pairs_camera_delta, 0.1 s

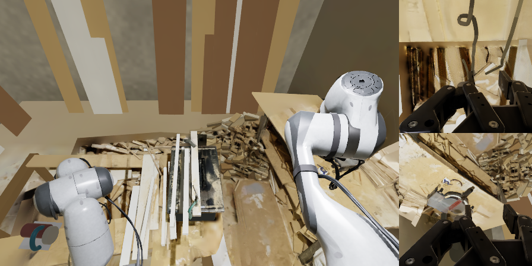R 416 14 706, 28 34 90, -79 -45 41, 45. L -668 434 1206, -3 71 71, -98 10 -15, 37. Camera 1136, 3 -70 -71

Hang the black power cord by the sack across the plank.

R: position x=+0 y=+0 z=+0 rotation rx=+0.0 ry=+0.0 rz=+0.1 grip=-1 | L: position x=+6 y=-27 z=-48 rotation rx=-0.3 ry=+0.1 rz=-0.1 grip=-1
